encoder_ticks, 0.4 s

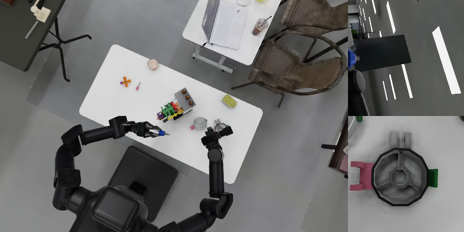R joints -45 -41 54 -76 -129 20 -75, 539 -296 96, 22 -16 -96, -64 -76 -2, 61. L joints -27 41 -65 -90 45 -49 -27, 397 9 327, 23 -87 43, -93 -33 -17, 21. Camera 423 -72 1383, 9 4 -100, 45 -89 0
1532,1585,2668,1180,585,2281,1200,61,1746,2514,1305,1028,2565,1492,1741,21

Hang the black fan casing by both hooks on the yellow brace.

1523,1596,2672,1204,583,2284,1192,62,1746,2514,1306,1028,2565,1492,1741,10
